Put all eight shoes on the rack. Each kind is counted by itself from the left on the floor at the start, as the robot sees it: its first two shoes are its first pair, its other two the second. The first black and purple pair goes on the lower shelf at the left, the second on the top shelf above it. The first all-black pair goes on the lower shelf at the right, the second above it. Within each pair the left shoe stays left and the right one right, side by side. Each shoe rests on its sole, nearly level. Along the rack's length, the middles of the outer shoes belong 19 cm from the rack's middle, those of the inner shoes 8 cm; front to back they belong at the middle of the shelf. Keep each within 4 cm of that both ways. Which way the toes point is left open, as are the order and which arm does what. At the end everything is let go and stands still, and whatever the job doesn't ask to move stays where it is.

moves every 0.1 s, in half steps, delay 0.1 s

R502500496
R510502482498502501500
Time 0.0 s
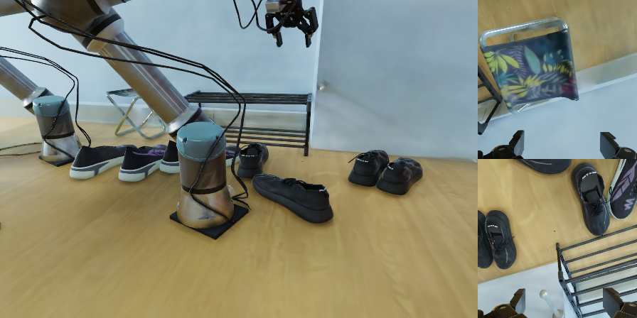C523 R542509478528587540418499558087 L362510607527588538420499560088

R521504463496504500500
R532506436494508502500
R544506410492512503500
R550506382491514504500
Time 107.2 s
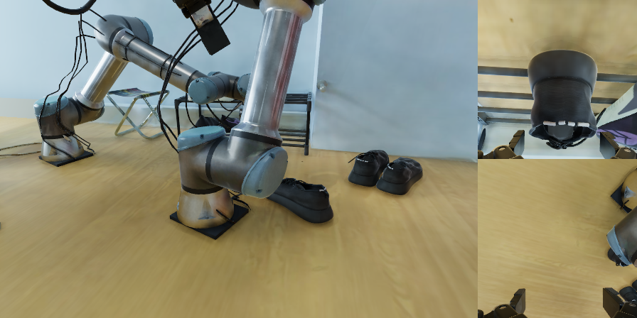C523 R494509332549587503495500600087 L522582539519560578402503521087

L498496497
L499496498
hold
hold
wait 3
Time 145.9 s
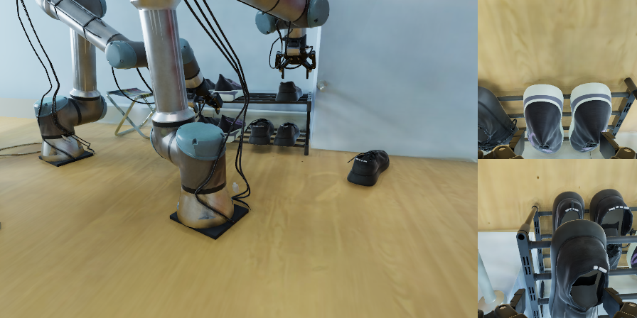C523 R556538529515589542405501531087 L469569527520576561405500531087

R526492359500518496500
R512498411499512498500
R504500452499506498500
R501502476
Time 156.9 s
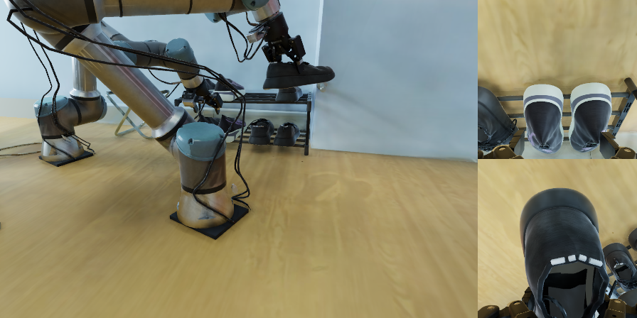C523 R541527478545587518441514579070 L469569527520576561405500531087

R459508796507426510490
R460512721505446508490
R427528759507440510490
R438526695504454507490
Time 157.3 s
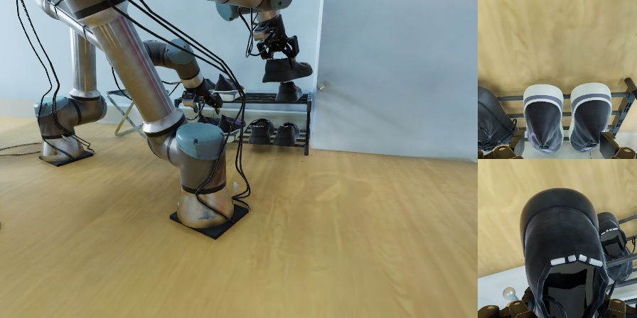C523 R538526510534588532420509560070 L469569527520576561405500531087

R409540724505448508490
R393548722504448507490
R398546695503454508490
R419536643502466506490
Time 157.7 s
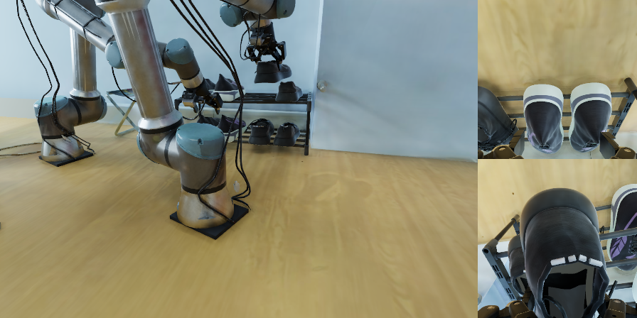C523 R529530536524588540409506542070 L469569527520576561405500531087

R446526590502478503490
R469516548501488502490
R485508524
R493506512
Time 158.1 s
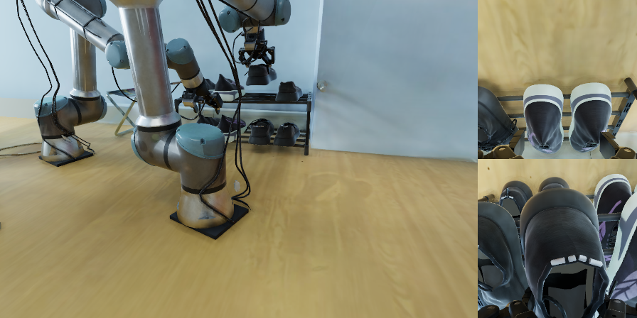C523 R521534550518589543405504531070 L469569527520576561405500531087

R497504507
R499502503
hold
hold
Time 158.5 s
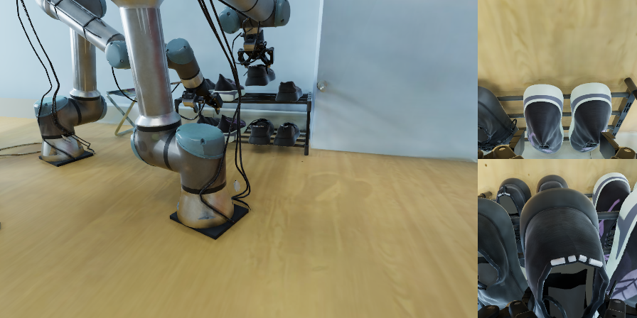C523 R520534551517589543405504530070 L469569527520576561405500531087

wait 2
R504512500499498503490
R508522502
R513534501499496506490
R513542501499494506490
R513546501499494506490
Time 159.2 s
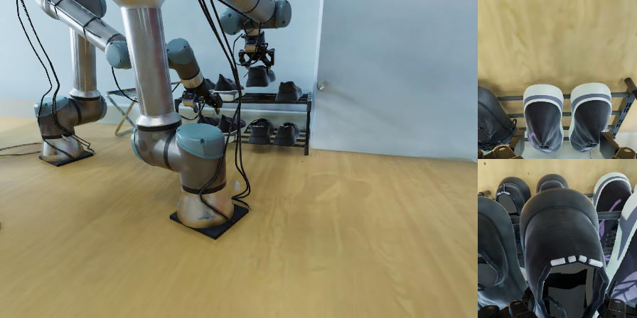C523 R521536551516589544404503529070 L469569527520576561405500531087

R512548504498494504490
R512550504498494504490
R512550504498494504490
R512550504498494504490
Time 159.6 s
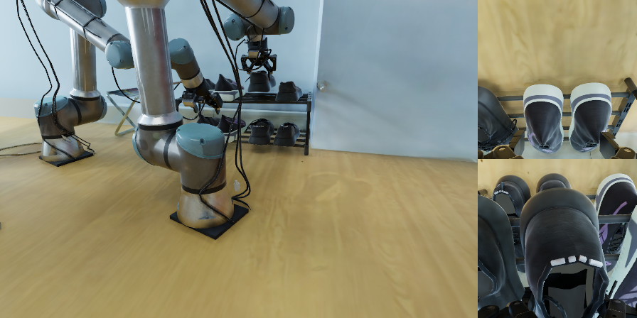C523 R523541552513589543404501527070 L469569527520576561405500531087

R510548505
R509544506
R506536506
R503530505
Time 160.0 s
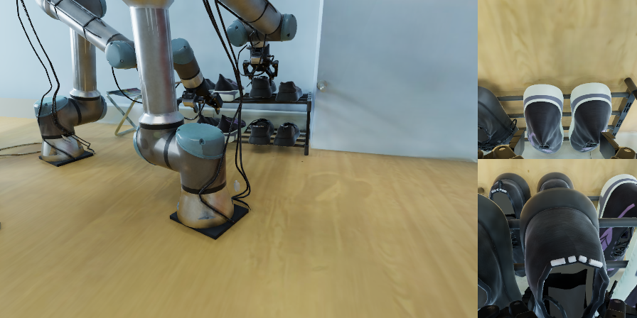C523 R524546553511590543403500525070 L469569527520576561405500531087

R502520503500500500516
R501514502500500500516
R500508500500500500516
R499506498500500500516
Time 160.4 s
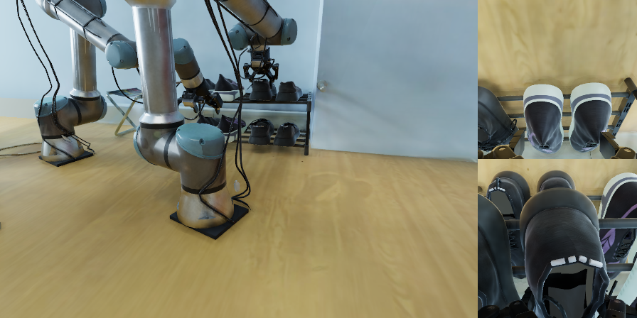C523 R524549553511590543403500524070 L469569527520576561405500531087

R499504498498500501515
R499506498
R499504498
hold
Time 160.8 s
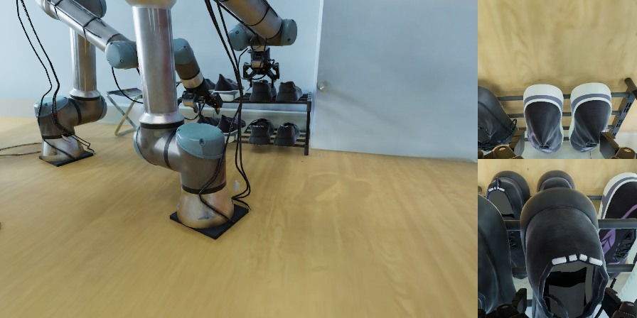C523 R524549553511590543403500524085 L469569527520576561405500531087

hold
hold
hold
hold
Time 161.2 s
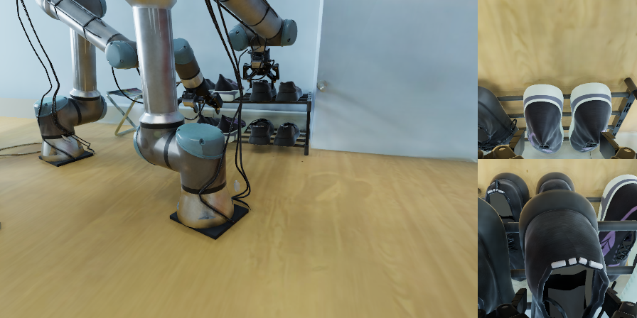C523 R524550553510590542403499524085 L469569527520576561405500531087

R501486497
R499476491
R499476491
R497466488
R497462485
R496458483
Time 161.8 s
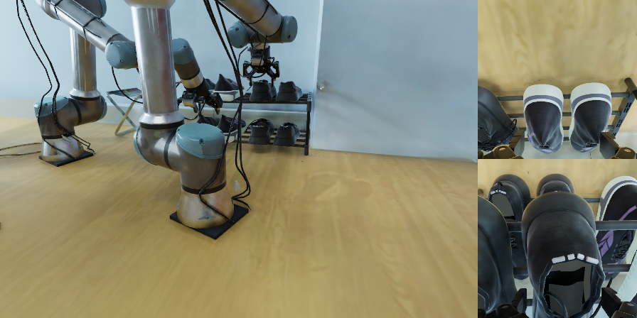C523 R524547552510590542403500524085 L469569527520576561405500531087

R496454483
R496452483
R495452482
R495452482
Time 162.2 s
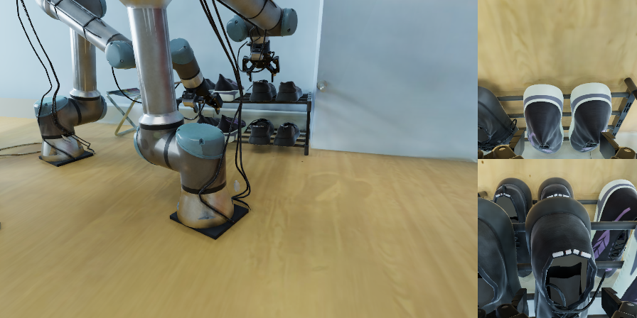C523 R524542550510590542403500524085 L469569527520576561405500531087

R495452482
R495452482
R495450482
R495450482
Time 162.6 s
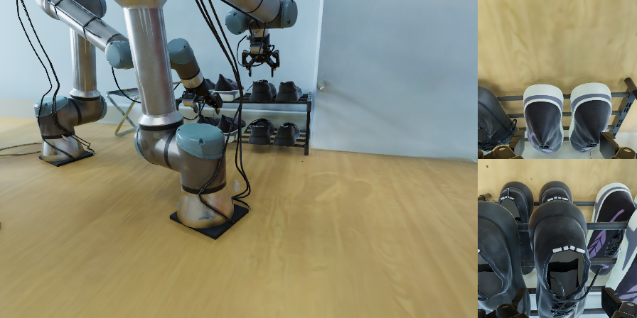C523 R523537548510590542403500524085 L469569527520576561405500531087

R495450482
R495450482
R495450482
R497452481
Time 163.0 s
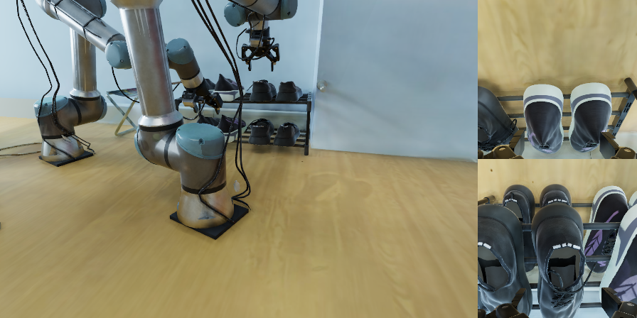C523 R523531546510590542403500524085 L469569527520576561405500531087

R497452481
R497464485
R498474489
R498484494
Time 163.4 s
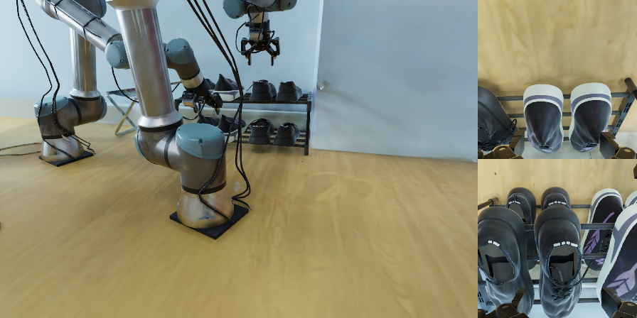C523 R522526544510590542403500524085 L469569527520576561405500531087

R498490497
R499494498
hold
hold
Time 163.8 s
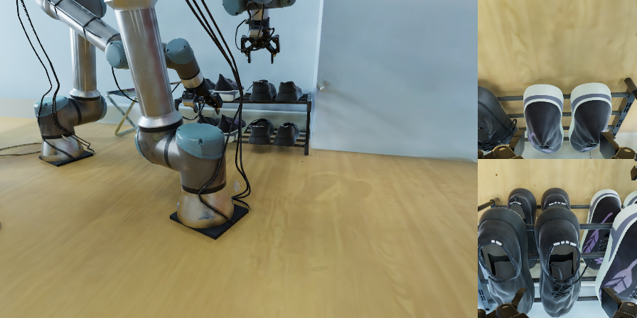C523 R522524543510590543403500524085 L469569527520576561405500531087

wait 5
R500504500
R500504500
hold
hold
